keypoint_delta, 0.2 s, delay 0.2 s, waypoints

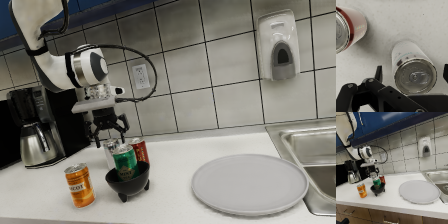R -246 206 702, -1 100 -2, -100 -1 -2, 88. Camera 293, -3 17 98, 98 19 0

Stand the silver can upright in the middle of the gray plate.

R500510498497500505506502506
